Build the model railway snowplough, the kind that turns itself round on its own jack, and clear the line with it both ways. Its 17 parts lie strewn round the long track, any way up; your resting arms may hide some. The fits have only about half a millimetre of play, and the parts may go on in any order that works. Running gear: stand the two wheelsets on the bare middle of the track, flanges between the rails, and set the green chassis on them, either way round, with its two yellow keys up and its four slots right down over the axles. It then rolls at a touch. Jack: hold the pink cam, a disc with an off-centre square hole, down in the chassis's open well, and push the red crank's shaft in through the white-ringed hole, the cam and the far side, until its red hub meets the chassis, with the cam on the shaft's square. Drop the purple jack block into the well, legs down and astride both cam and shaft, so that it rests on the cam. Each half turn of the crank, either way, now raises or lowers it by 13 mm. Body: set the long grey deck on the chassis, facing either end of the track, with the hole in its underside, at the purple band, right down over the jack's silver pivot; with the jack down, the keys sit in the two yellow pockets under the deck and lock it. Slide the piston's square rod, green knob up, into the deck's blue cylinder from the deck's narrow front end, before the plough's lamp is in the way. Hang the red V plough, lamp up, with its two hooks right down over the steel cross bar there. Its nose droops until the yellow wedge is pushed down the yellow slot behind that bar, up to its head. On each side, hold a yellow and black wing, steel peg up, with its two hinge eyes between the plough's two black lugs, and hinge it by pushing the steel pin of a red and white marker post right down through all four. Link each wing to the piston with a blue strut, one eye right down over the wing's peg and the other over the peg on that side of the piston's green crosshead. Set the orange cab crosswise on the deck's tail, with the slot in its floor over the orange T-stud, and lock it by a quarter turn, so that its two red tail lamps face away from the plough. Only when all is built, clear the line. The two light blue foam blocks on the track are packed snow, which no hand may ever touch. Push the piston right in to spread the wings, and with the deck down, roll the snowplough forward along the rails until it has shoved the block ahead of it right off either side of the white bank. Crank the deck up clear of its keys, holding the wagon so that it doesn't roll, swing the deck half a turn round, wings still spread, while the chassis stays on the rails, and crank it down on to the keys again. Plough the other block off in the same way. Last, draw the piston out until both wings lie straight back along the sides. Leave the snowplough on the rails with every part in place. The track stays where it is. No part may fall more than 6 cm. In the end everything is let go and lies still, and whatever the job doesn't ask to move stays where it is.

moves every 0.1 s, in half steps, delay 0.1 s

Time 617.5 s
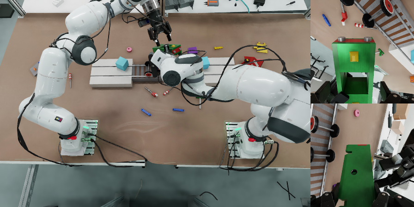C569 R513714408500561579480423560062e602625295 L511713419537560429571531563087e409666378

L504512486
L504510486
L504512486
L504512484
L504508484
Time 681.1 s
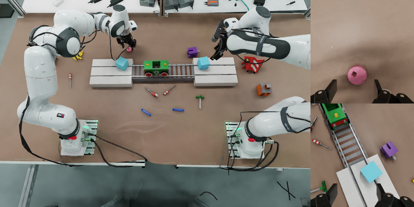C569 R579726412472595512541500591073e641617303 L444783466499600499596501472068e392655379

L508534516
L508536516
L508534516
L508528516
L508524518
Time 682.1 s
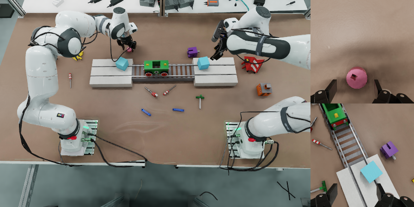C569 R579726412472595512541500591073e641617303 L444787466500600499596500472068e392658380

L508512514
L508508510
L506502506
hold
L498496498
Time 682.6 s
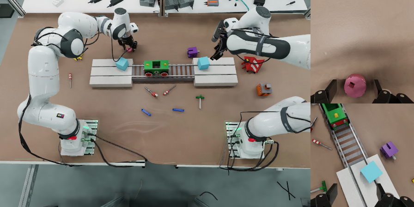C569 R579726412472595512541500591073e641617303 L445789469500600500596500472068e393660381

L496496496
L494496494
L496496494
L496496494
L496496494
L496496494
L496496494
L496496494
L496496494
L496496494
L496496494
L498496496
L498498496
L498498498500500500460
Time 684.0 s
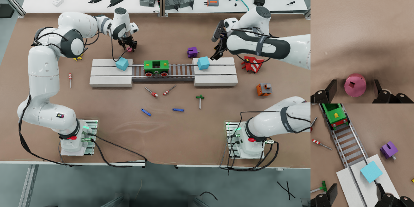C569 R579726412472595512541500591073e641617303 L445788468499600500596501472068e393660381

L498500500500500500460
L500500500500500500460
L500502502500500500460
L500502502500500500462
L500502502500500500462
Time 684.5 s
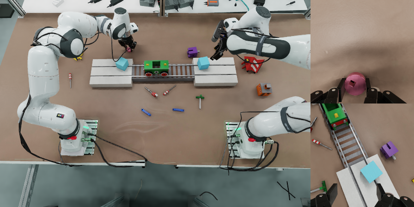C569 R579726412472595512541500591073e641617303 L445788468499600500596501472038e393659381

L500502502500500500462
hold
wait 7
R470488494506490500460 L502468500
R440474489514478498460 L504434500
R400456483522466496461 L524400480490494494490
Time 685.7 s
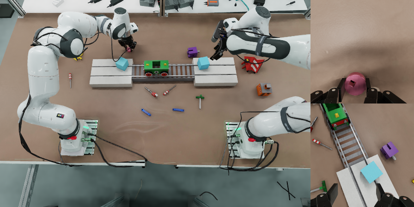C569 R578725412472595512539499592064e641617303 L445788468499600500596501472038e393659380

R372442477528456494477 L546372458482488490490
R360434475532450492492 L573370435470482484490
R362430475536448490500 L589380421466478482490
R366430479538448488500 L599396415462476480490
R368432481538448486500 L603408415460476478490
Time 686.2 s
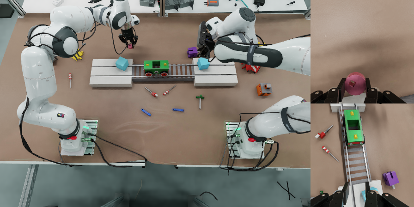C569 R554715407470593520512482598033e639617301 L452768460503599487598494481038e392652376

R368436483538448484500 L605412417458476478490
R364438487538450484500 L605412419458476480490
R364442491536452484500 L605408421456476480490
R364446495534452484500 L607406423456476482490
R376464503530458484500 L609406423454476482490
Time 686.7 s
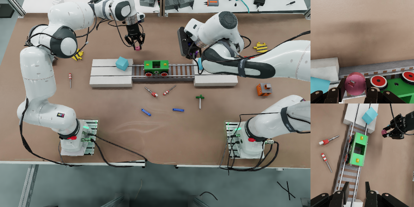C569 R530703401469590532479461590033e635617302 L468753443514592464599484499038e393650375

R386478509526464486500 L611410425454476482490
R416508521518476490500 L615412425454478482490
R442530531512486494500 L615414425452478484490
R468530534508494496500 L615412425452480484490
R484520530506500498500 L617410425450480486490
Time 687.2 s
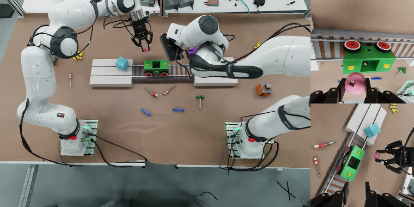C569 R513702401468588536460453579033e628617309 L483736427525579444597482518038e395651375

R490504520 L613412429452482486490
R494494512 L609414433454484488490
R494490508 L599422443458486488490
R496492508 L588428451462488488490
R498494508 L574438461468490488490
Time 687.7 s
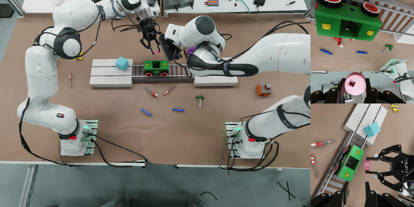C569 R512704403469587537459452578033e626617312 L499723413533561429594486532038e398655377

R498498506 L564444469472490490490
L548458482480494490490
L538468492486496490490
L530474500490496490490
L528476502492496490490
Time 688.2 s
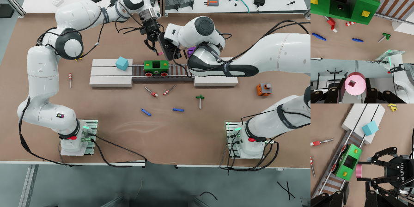C569 R512703404469587539460451578033e626617312 L504718408536554424593489536038e399657377

L528476502492496490490
L524482500494498492490
L516490500496500494490
L510496500
L504498500
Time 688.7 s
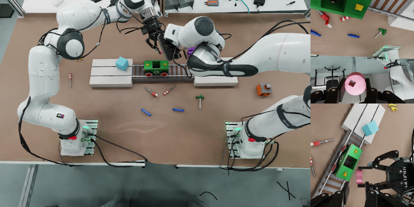C569 R512703404469587539460451578033e626617312 L508715408539550423592487538038e400658378

hold
hold
hold
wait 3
R498510506500498500506
R494520512502498500506
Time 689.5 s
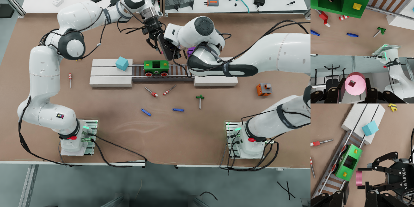C569 R512703404469587539460451578033e625617313 L508715409540549422592486538038e400659378

R492530518502498500505
R488538520502500502500
R488538518
R490532516502500502500
R494520510
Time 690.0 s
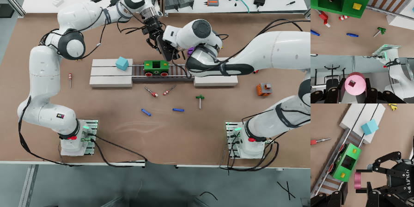C569 R510708407468586540460450577038e623617316 L508715409540549422592486538038e400659378

R496508506
hold
hold
hold
L498504498
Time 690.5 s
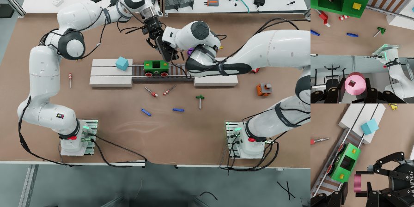C569 R509710408468586540460449576038e622618318 L508715409539549422592486538038e400659378

L498504500
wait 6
R500504500
R500508502
R498512504
R496516506
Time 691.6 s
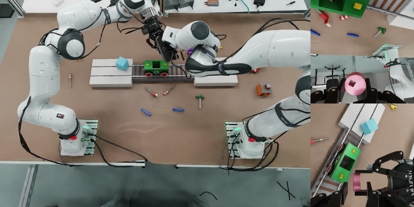C569 R509710408468586541460449576038e622618318 L508715408539549422592487538038e400659378

R496516504
R496514502
R496512502
R496508500
R496506500
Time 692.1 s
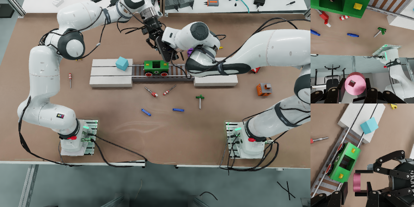C569 R509711409468586541460449576038e621618319 L508715408539549422592487538038e400659378

R496506500
R498504502
hold
hold
hold
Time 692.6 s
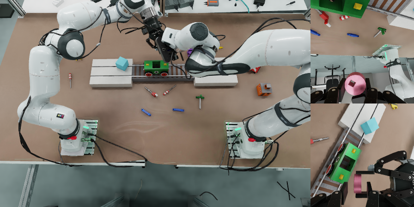C569 R509712409468586540460449576038e621618320 L508715408539549422592487538038e400659378

hold
R496498500
R496498500
R496500500
hold
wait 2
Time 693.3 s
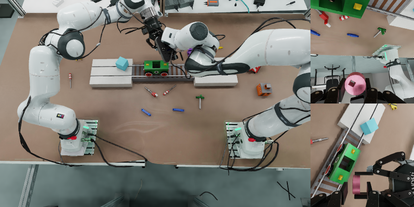C569 R508712409468586540460449576038e621618320 L508715409539549422592487538038e400659378

R500500500500500500462
R500500498500502500462
R500500498500502500464
R500500498500500500480
R500498500500500500486
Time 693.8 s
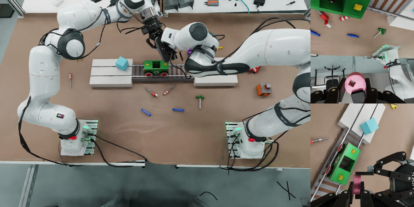C569 R508712409468586540460449576015e621618320 L508715409539549423592487538038e400659378

R500498500500500500486
R500498500500500500486
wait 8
L502500498500500500514
L502500498500500500512
L502500498500500500512
L500500498500500500508
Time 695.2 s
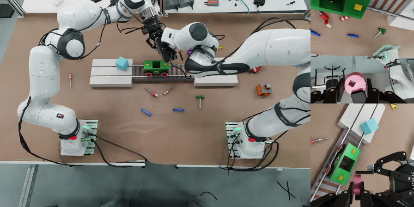C569 R508712409468586541460449576015e621618320 L508715408539549422592487538046e400659378

hold
R504504498 L496500506
R504504498 L494500508
R504504498 L494500506
R504504498 L494500506
R504504498 L496500504
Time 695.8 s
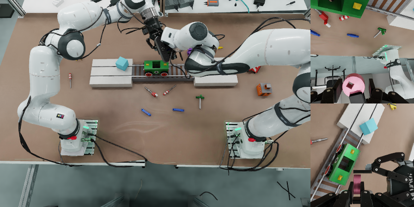C569 R508712409468585541460449576015e621618320 L508715408539550423592487538050e400659378

R502504498
hold
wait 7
L486480526
L471462554
L439448581502500502500
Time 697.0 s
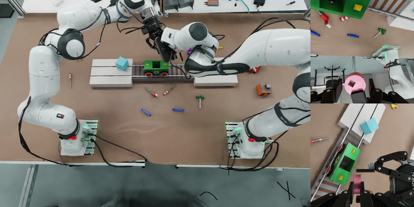C569 R508712409468586540460449576015e621618320 L507715409539550423592486538050e400659378

L415442603504498508500
L395476573512496516500
L420500545510496516500
L410528503516496522500
L394544465522498528500
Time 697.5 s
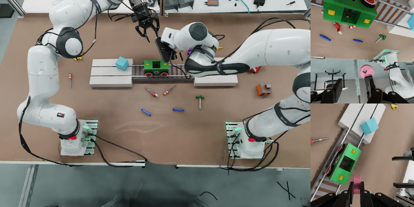C569 R508712409468586540460449576015e621618320 L493707422539555426591488539050e396657378

L375556443530498534500
L355560429534496536500
L345562423538494538500
L357564415544492542500
L375566409550490546500
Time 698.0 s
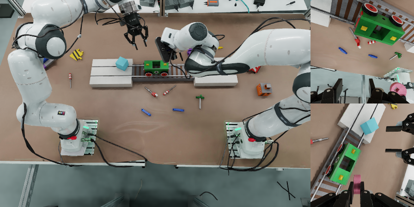C569 R508712409468586540460449576015e621618320 L474716414528571436592499540050e388638364

L413564401556490551500
L443558397562488553500
L471552398565486555500
L487546400567484555500
L495542404570484551500
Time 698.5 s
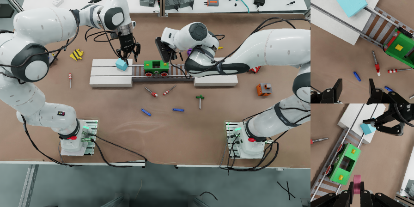C569 R508712409468586540460449576015e621618320 L462728397506593464587513548050e387622335

L497538410570484547500
L499536414570484545500
L501534418570484541500
L509534420572484539500
L515534422572486535500
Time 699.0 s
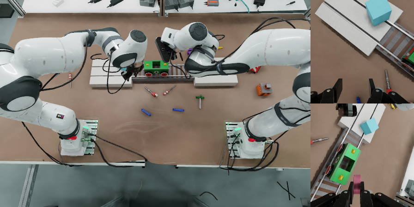C569 R508712409468586540460449576015e621618321 L460738379475597505576517563050e389618316

R494518506488510496490 L539542426568488531500
R486536512476518494490 L561552429562490527500
R472562520460532486490 L606574449542492518500
R454580528448542484490 L644594465524492508500
R438592535442548479490 L670614488506490504500e672634694
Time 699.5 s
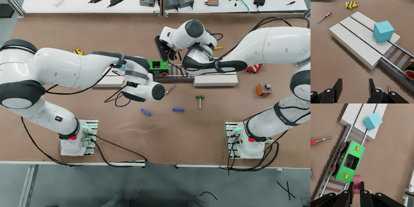C569 R509717409476591535466459584015e618620325 L463745365456577545572500570050e397622322

R428602539440550477490 L676626506496488502500e679654650
R428606539444548475490 L668624514496488504500
R430606533450546476490 L662610516500490504500
R438604523460538480490 L636594515504492502500
R450598518470528484490 L614584517504492500500e606616503
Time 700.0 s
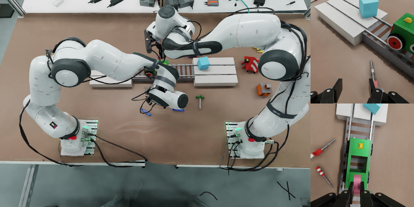C569 R503733415496600509490491599015e604632346 L489765365453577544570502571050e422642345

R464586508482518488490 L570570523504494500500e570578493
R478572502490510492490 L534556530506494500500
R488544498494506494490 L520534520
R496522498498502494490 L518518512
R496508500 L522508506
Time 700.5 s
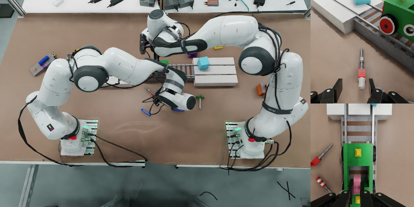C569 R498747416501600499499501600015e595644356 L496776369450575544568502573050e433654346

R496504500 L524506502
R498504500 L522506500
R498506500 L516508500
R500506500500502494490 L508510500
R500506500 L502508502
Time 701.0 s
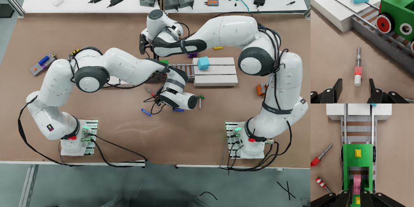C569 R497747417501600499499501600015e595644356 L499776369452576544568501574050e434655345

R498506502 L498504502
R500506502
R500504504 L498494502
L498494500
L498494500
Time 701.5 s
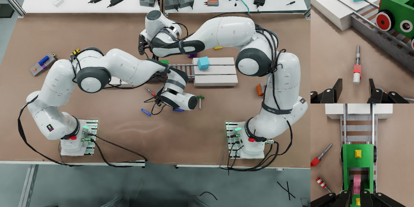C569 R497748416503600499500501600015e593646356 L499778369452576544568500574050e434656346

R502496500 L496494500
R502498500 L496494500
L496494500
L496494500
L496494500
L496494500
L496494500
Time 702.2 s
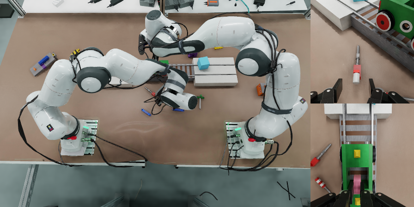C569 R497748417503600499500501600015e593646356 L499777369451576544567500574050e434656345

R502498498 L498496500
R502498496 L498496498
R502498496
R502498496
hold
R504498498
R504498500
R504498500
R504498500
R504498500
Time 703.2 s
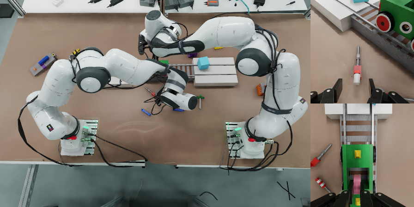C569 R497748417503600499500501600015e593646356 L499777369451575544568500574050e434656345

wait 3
L496506504
L494510506
L494510506
L492514510
L494516512e502494488
L496516512e502492484
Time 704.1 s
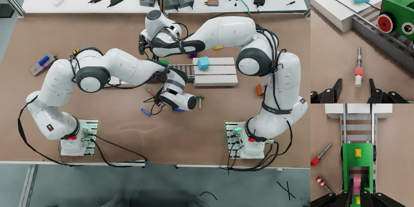C569 R497748416503600499500501600015e594645356 L497777369451575544567501574050e434656346

L496518512
L494516506
L496512500
L496512500
L496514502e506490476
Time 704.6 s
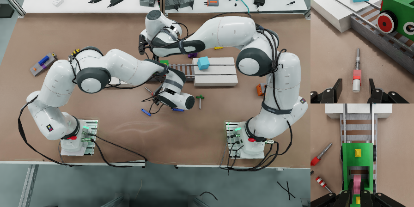C569 R497748416503600499500501600015e594645356 L496780372451575545568500574050e434655345

L496514504e506490472
L494516504
L496514504
L496512502
L496514502494502500500
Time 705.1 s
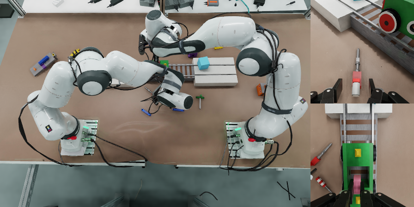C569 R497748416503600499500501600015e594645356 L494782373451574545567499574050e435655343

L496516504494502500500e506494478
L496516504e506492474
L496516504
L496512504
L498512502
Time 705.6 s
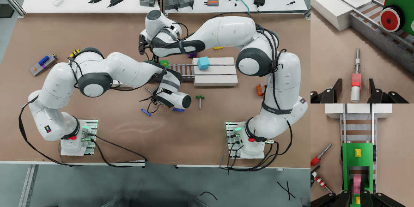C569 R497748416503600499500501600015e594645356 L493785375451575545567499574050e435655342

L498508500
L500506500e504494482
L504504498e504494482
L504502496
L506500496
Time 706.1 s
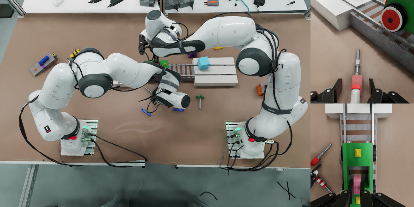C569 R497748416503600499500501600015e594645356 L492786375451575545567499574050e436655341

L506502494
L504502498
hold
hold
L500502500500500500460
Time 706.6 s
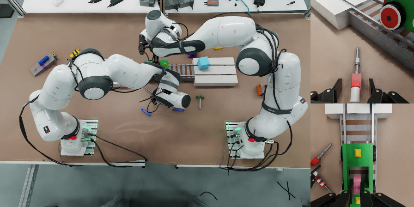C569 R497748417503600499500501600015e594645356 L492786375452576544568501573050e436654339

L500502498500500500460
L500502498500500500460
L500502498500500500466
L500500500500500500481
L500500500500500500482
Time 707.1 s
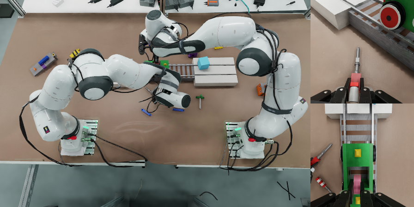C569 R497748417503600499500501600015e594645356 L492786375452576544568501573018e436654339

L500500500500500500482
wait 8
L500468500
L500434500500502502490
L502412500494526518490
L504398500490546536490
L504408498486566552490
L510426502485576562490
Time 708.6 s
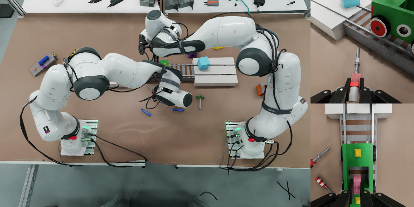C569 R497748417503600499500501600015e594645356 L493776375451573547577511563018e434650337

L514448506485576566490
L518462510487572568490
L522470516487562564490
L526480520489556560490
L526490522491546554490
